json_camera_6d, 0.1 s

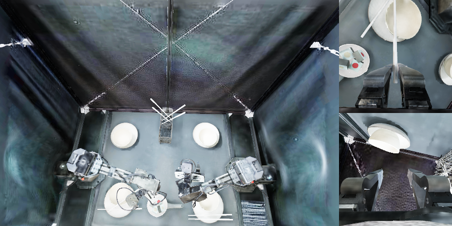R 133 275 1069, 30 -55 78, -94 -5 32, 39. L -144 383 1002, -37 36 86, -58 -81 9, 4. Camera 1248, 2 -45 -89
{"right": {"position": [0.133, 0.275, 1.069], "rotation": [0.140, 0.837, 0.530, -0.945, -0.048, 0.325], "gripper": 0.039}, "left": {"position": [-0.144, 0.383, 1.002], "rotation": [-0.726, 0.463, -0.508, -0.578, -0.811, 0.088], "gripper": 0.004}}

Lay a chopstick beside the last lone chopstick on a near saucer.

{"right": {"position": [0.099, 0.201, 1.088], "rotation": [-0.083, 0.698, 0.711, -0.895, -0.367, 0.255], "gripper": 0.040}, "left": {"position": [-0.160, 0.456, 1.019], "rotation": [-0.800, 0.180, -0.572, -0.366, -0.902, 0.229], "gripper": 0.000}}
